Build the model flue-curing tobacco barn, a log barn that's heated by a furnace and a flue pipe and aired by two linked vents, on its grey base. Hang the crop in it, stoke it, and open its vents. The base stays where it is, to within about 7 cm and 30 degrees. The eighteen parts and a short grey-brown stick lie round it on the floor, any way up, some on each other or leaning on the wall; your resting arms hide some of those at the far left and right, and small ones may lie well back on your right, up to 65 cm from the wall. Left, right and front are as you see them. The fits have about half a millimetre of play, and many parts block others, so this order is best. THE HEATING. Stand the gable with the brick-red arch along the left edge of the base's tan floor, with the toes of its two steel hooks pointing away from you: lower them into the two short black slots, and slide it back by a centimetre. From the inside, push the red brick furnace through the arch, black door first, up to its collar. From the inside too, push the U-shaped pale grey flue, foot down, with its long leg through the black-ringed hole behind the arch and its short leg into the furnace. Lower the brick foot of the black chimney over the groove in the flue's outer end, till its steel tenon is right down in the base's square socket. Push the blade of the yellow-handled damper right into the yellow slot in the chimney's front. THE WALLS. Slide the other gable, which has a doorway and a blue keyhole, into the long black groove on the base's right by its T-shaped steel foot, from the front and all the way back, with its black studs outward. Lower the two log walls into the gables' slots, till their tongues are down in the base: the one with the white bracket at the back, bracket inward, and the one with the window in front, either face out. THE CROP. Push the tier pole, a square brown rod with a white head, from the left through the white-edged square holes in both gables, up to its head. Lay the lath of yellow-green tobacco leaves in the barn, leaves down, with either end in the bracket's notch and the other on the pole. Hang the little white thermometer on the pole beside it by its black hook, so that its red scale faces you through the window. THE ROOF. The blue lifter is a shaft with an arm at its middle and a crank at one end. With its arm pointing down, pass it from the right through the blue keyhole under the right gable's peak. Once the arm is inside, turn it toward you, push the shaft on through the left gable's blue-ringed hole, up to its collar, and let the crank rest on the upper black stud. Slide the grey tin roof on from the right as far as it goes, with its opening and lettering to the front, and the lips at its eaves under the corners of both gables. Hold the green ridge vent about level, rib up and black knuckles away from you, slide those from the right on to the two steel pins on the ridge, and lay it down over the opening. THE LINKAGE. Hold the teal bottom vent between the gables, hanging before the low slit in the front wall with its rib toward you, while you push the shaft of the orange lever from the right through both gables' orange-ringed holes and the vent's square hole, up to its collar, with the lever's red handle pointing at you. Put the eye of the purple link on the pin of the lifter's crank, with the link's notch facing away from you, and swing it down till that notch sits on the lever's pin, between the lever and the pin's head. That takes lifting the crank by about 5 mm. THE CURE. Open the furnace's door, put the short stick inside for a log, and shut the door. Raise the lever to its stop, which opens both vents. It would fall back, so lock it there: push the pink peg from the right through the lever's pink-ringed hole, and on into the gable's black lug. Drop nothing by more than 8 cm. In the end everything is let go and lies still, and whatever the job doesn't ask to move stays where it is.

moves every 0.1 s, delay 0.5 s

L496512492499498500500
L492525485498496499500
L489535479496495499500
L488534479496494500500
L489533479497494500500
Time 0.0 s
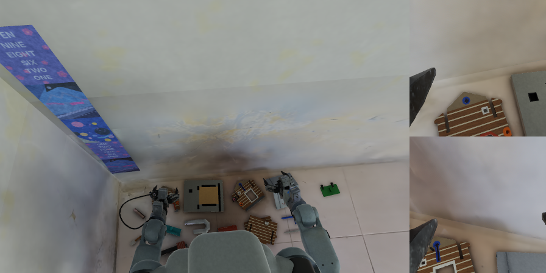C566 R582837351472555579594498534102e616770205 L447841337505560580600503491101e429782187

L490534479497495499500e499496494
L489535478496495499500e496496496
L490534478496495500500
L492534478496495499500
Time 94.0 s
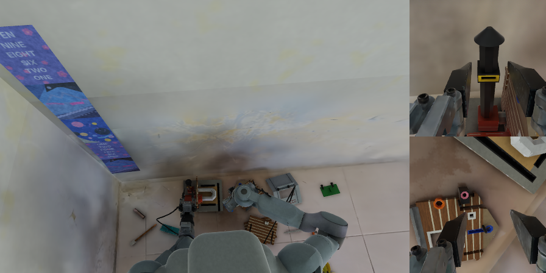C566 R536867328492597521439479576046e618771271 L474845333499529596600499501036e417784203

R531515498498501493500
R535517498498502492500
R526513498499502494500e500503495
R521511498499501495500e499503495
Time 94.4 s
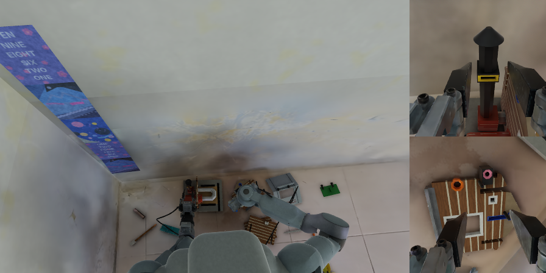C566 R547873327502598518439487578046e619770270 L475845333499529596600499501036e417784203

R518511497498501495500
R518509499499501496500
R514507499499501497500
R513506499499501497500
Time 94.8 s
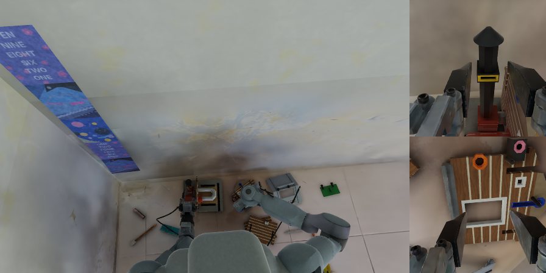C566 R559878327511598516439494579046e619770269 L475845333499529596600499501036e417784203

R510506499
R508504500500500498500
R508504500
R508504499499500498500
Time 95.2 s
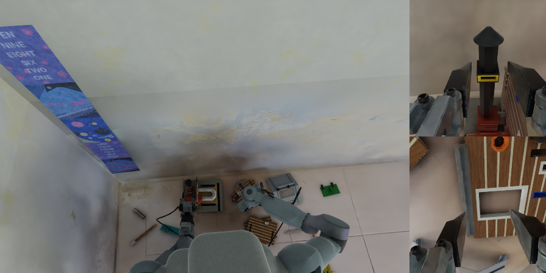C566 R565882326516598514440498580046e619771269 L475845333499529596600499501036e417784203

R508504498
R506503499
R503502500
R502502499
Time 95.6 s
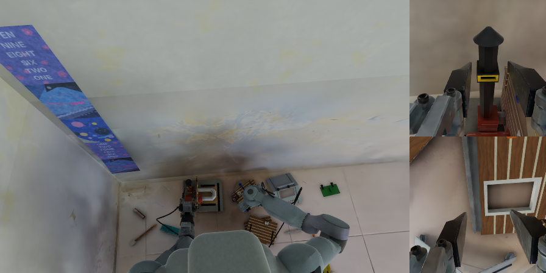C566 R568883326519597514441500581046e619771269 L475845333499529596600499501036e417784203

hold
hold
R503509500
R504515500
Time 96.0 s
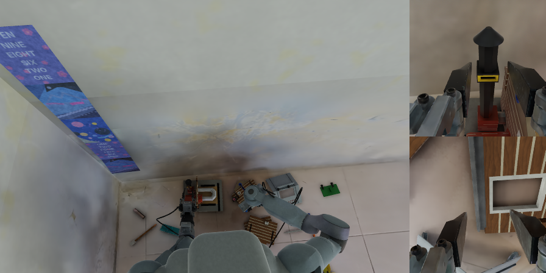C566 R571884326520597513441501581046e619771269 L475845333499529596600499501036e417784203

R504514499
R503511500
R503510501
R502510500
R501506499
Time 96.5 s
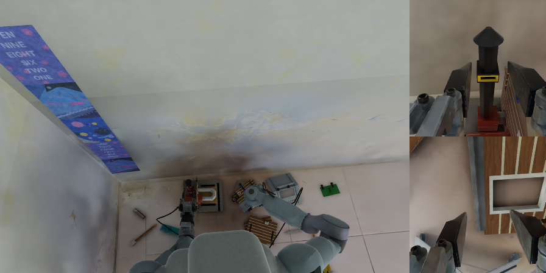C566 R571887326520597513441501581046e619771269 L475845333499529596600499501036e417784203

R501505499
R501506500
R502508500
R502508500
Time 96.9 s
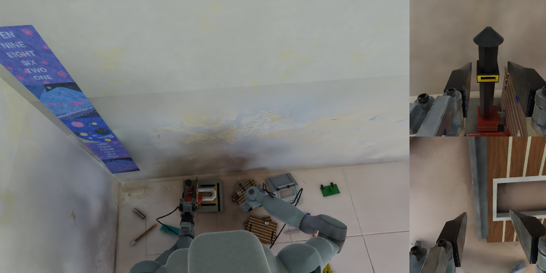C566 R572891327520597513441501581046e617773268 L475845333499529596600499501036e417784203

R501505500500500499460
R500502499500500499460
R500500500500500500465
R501500500500500500478
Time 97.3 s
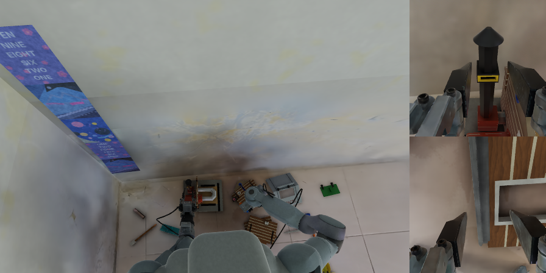C566 R573893327520597513441501581046e616773268 L475845333499529596600499501036e417784203

R501500500500500500477
R500500501500500500477
R500500501
hold
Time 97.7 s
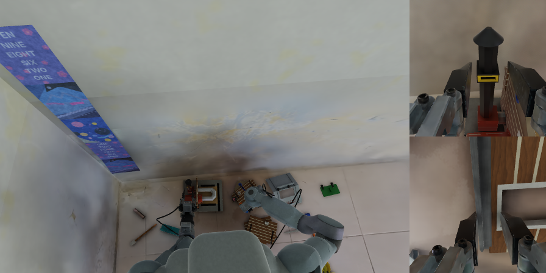C566 R573895327521597513441502581023e616774268 L475845333499529596600499501036e417784203

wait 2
L501495505502502501500e500500500
L504480516508507504500e500500501
L506464528515513507500e499500502
L508456531519518511500e498500503
L510458526519521516500e497500504
L510468518517521519500e497500504
L509481510514520519500e497500503
L505494504509516517500e498500503
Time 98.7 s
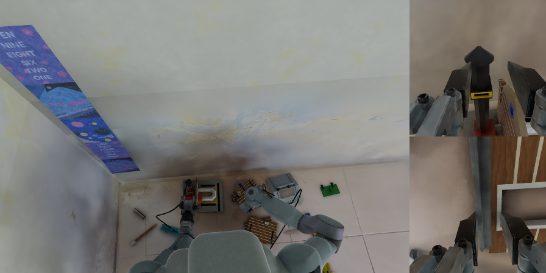C566 R573895327521597513441502580023e616774269 L479836338510518598599505489036e417784203

L499500502504509511500e498499501
L497501501502503504500e499500500
L497500501
L497502501
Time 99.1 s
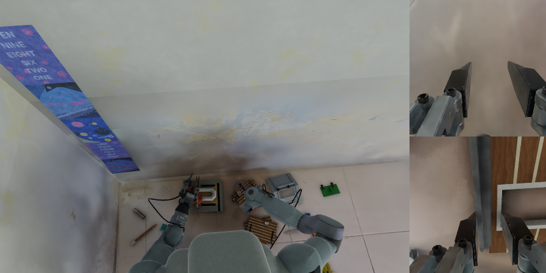C566 R573895327521597513441502580023e616774269 L487821345540499592586535463036e417784204

L498501501
L498501500
hold
hold
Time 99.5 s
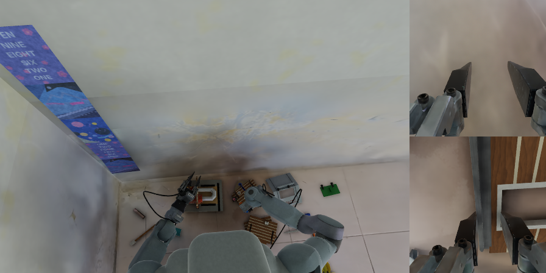C566 R573895327521597513441502580023e616774269 L487821345548499588579544458036e416784205

L502503498499501501500e500499498
L512508490496504502500e499498496
L526516479492509504500e498497493
L537521467489514505500e497495491
L542525457487518506500e497494490
L544526447486520506500e497493489
L541525440485520506500e497493488
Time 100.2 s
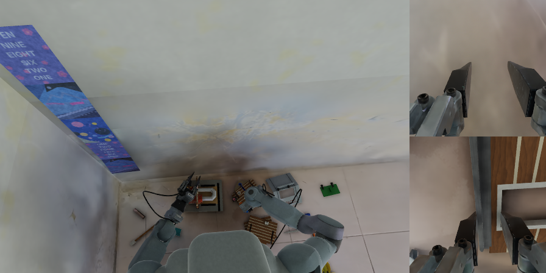C566 R573895327521597513441502580023e616774269 L488823344550502587577545455036e416784204

L537523435484520506500e496492488
L532518433484520505500e496492489
L526512435486518504500e497493490
L519508443488515503500e497493491
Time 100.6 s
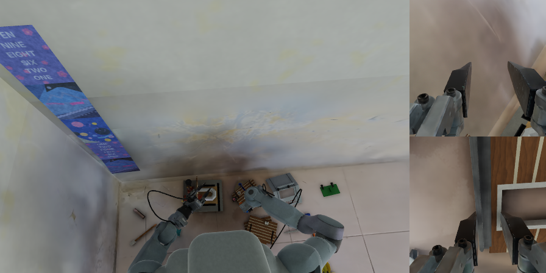C566 R573895327521597513441502580023e616774269 L505834327568522570559540430036e415782201

L514504455491511502500e498495493
L508501473494507501500e499497495
L504500487497503500500e499498498
L501499497
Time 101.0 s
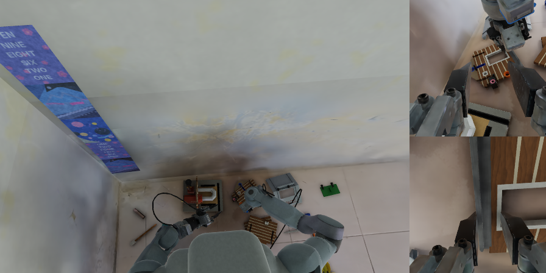C566 R573895327521597513441502580023e616774269 L518843301581541541533525409036e414780197

hold
L501499498
L501500498
L501500498
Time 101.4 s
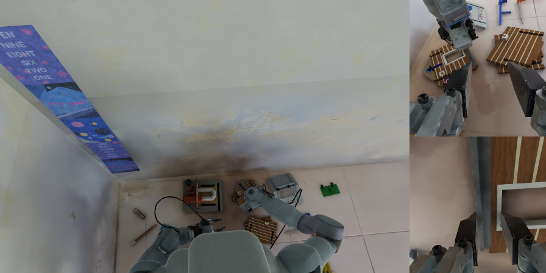C566 R573895327521597513441502580023e616774269 L521844288584546528523517404036e413778195

hold
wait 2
R500486500
R501472500
R494463504503494505490
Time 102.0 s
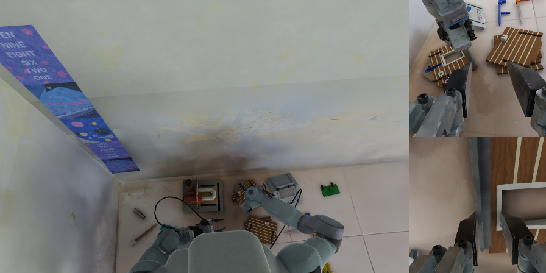C566 R573895327521597513441502580023e616774269 L521844288584546528523517404036e413778195

R487462507506489510490
R486469505507487512490
R485477503507486513490
R486481502507485513490
R488482502506486512490
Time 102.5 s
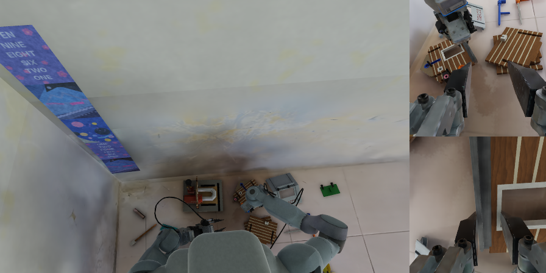C566 R573887327519597514438500579023e621769267 L521844288584546528523517404036e413778195

R488482501506486512490
R486481502507486513490
R486482499507486512490
R485482497507486512490
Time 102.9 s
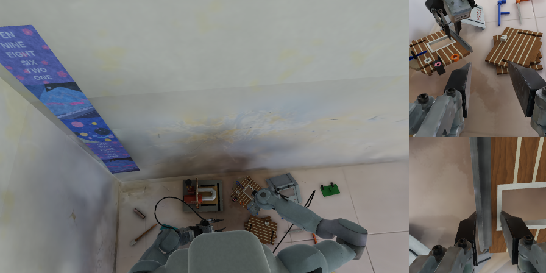C566 R568877329497597526425480564023e631759262 L521844288584546528523517404036e413778195

R482483494506486512490
R481485492506486512490
R478486488506485512490
R478487485506486512490
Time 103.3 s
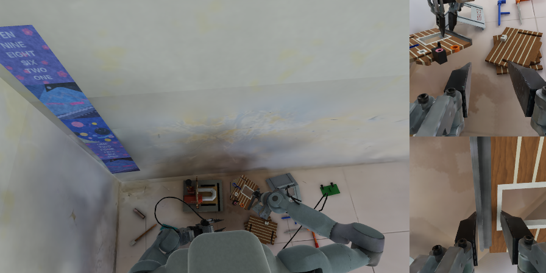C566 R563870330474591532419461545023e638750258 L521844288584546528523517404036e413778195

R475488482506486512490
R473489479506486512490
R471489477506486512490
R470489477505486511490
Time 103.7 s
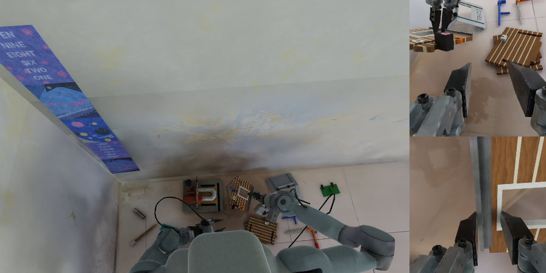C566 R555863328451581533421443522023e641744255 L521844288584546528523517404036e413778195

R481493485503492507490
R483493489503493507490e497508496
R480491487504491508490
R479490487504492508490
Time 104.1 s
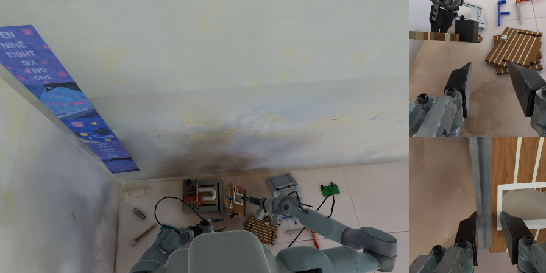C566 R543858321432568528430429500023e642743254 L521844288584546528523517404036e413778195

R489494493502496505490
R490495493501496504490
R489495492502495504490
R488494493502496505490
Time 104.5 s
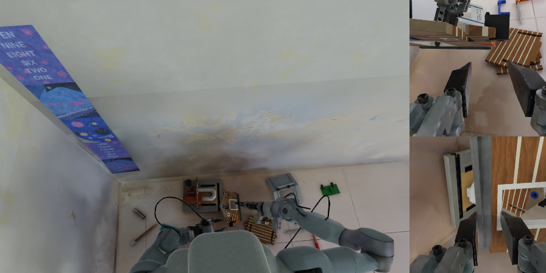C566 R535855315422558521439422487023e641746254 L521844288584546528523517404036e413778195

R490494495502497504490
R491495495501497503490
R491495495501497503490
R491495495502496503490
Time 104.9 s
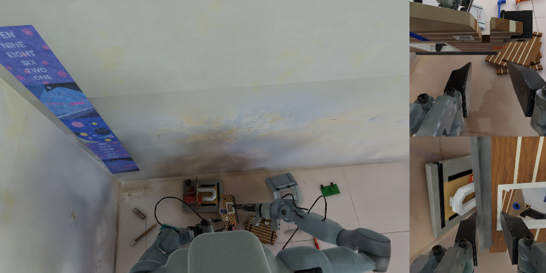C566 R531854312417553517444419480023e640748254 L521844288584546528523517404036e413778195

R491495495502496504490
R493495497501498503490
R496497499
R498497499
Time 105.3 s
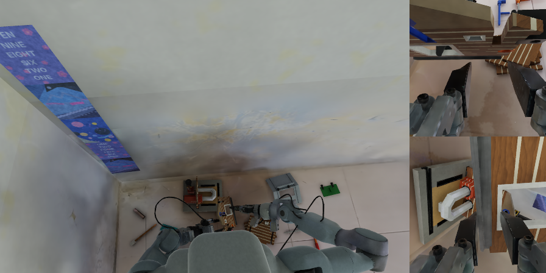C566 R528853310414549515448418476023e639750254 L521844288584546528523517404036e413778195

R498497499
R497497499
R497497499
R498497499
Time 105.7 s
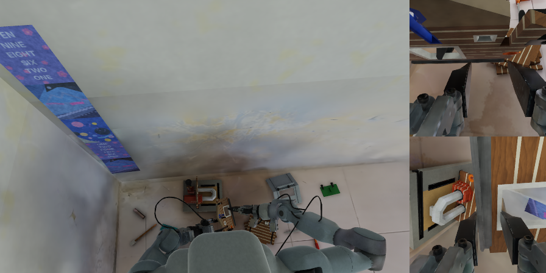C566 R526852309413547513451417473023e638751255 L521844288584546528523517404036e413778195

R499498500
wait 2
L500500500500500500540
L500500500500500500540
L500500500500500500534
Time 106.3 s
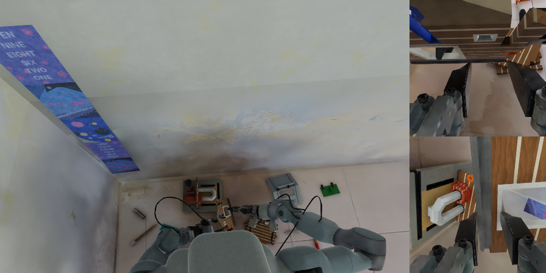C566 R526851309412546513452417473023e638751255 L521844288584546528523517404036e413778195

L500500500500500500515
L500500500500500500505
hold
hold
hold
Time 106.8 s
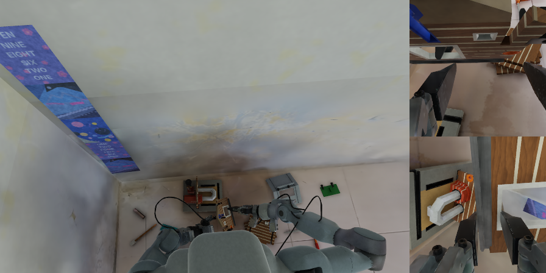C566 R526851309412546513452417473023e638751255 L521844288584546528523517404075e413778195

L507505502
L513508504501500500500
L512508506
L509507505
L508506505
L508504504
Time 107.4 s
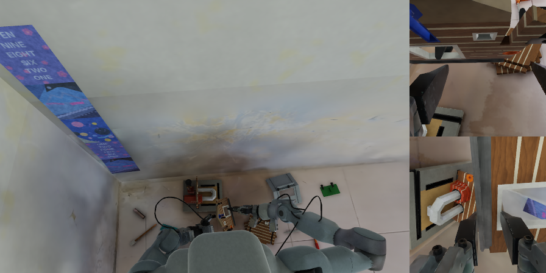C566 R526851309412546513452417473023e638751255 L522845288584546528523517404080e414779195

L504503503
L504503503
L505504504
L507503504
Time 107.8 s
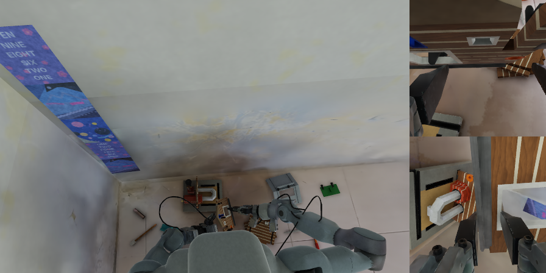C566 R526851309412546513452417473023e638751255 L527847289585546528523517404080e417781196

L506504504
L504503503
L501502502500500500460
L500501502500500500460
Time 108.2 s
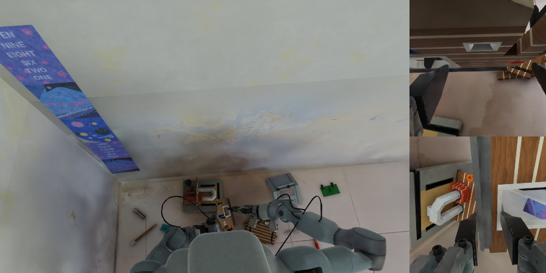C566 R526851309412546513452417473023e638751255 L529848290585545528523517404080e419783197

L500500502501500500460
L500500501500500500460
L500500501500500500460
L500500501500500500460
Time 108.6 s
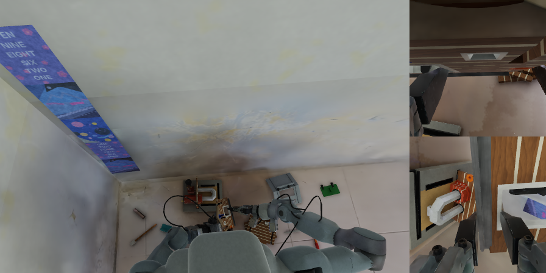C566 R526851309412546513452417473023e638751255 L530849291584546528523517404070e420784198

hold
hold
hold
hold
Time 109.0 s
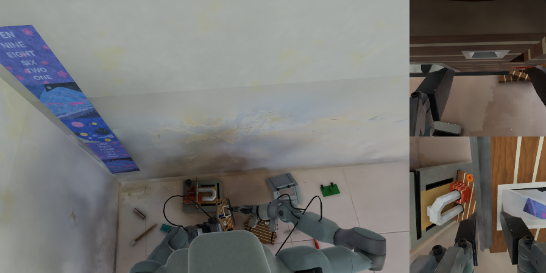C566 R526851309412546513452417473023e638751255 L530849291585545528523517404068e420784198

R500500500500500500514
R499500499500500500510
R500500499500500500508
hold
R501502500
R501502500
R501501500
R509498499
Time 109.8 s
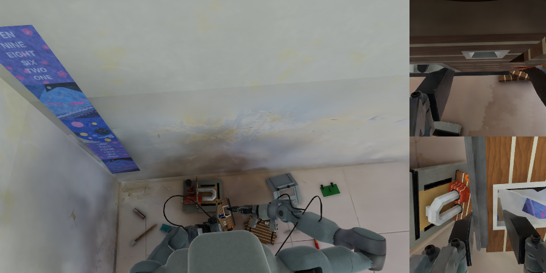C566 R525851309412546513452416473032e639750254 L530850291584546528523517404068e420784198

R515494498
R515493499
R507495499
R505495499
R506495499
R507495499
R506496499
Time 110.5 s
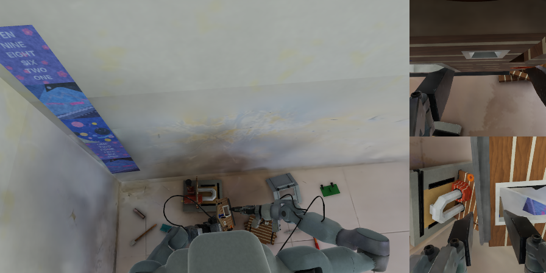C566 R530849308412546513452417473032e640748254 L530849291584546528523517404068e420784198

R506495499
R506495500
R505496500
R502498500
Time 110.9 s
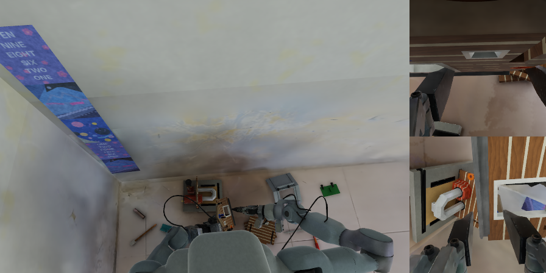C566 R532848308412546513452417473032e641745253 L530849291584545528523517404068e420784198

hold
hold
hold
L496514495498501506490
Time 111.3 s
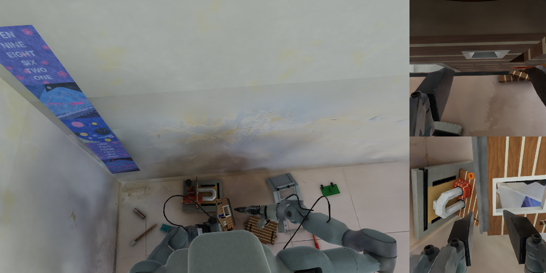C566 R535847307412546513452417473032e642743253 L530849291584546528523517404068e420784198

L491528490495503511490
L495521492496503508490
L494522493496503509490
L492530489494504512490
L495521492496503508490
L495521493496503509490
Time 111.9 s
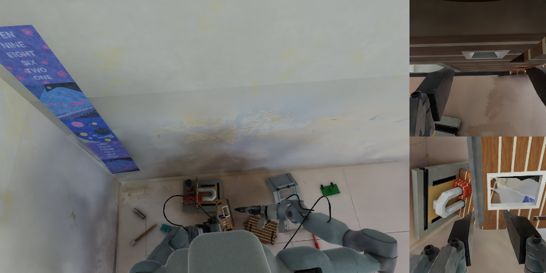C566 R535846307412546513452417473032e642743253 L528855289581553525520516403068e420784199

L492530490494504512490
L496521493496503508490
L495520494497502508490
L494524491496503510490
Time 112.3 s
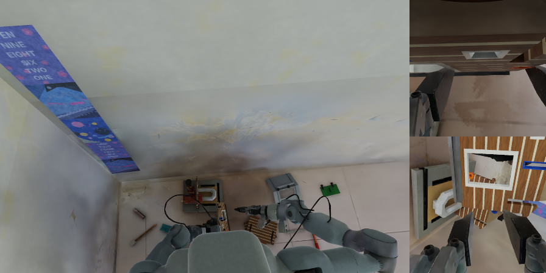C566 R535846307412546513452416473032e642743253 L525864286574564518514512402068e420786203

L495523491495503509490
L498513496497502504490
L497511497498501504490
L496513495498501505490
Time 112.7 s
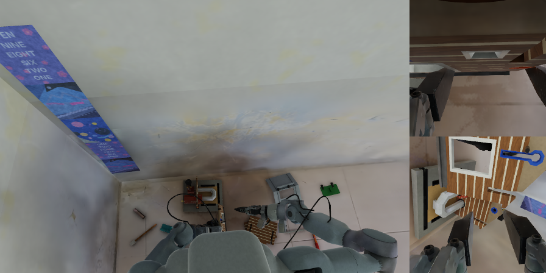C566 R535846307412546513452416473032e642743253 L522873283565575512509508401068e421788206

L498512495498502505490
L498510496498502504490
L499508497498501503490
L498508497498501503490
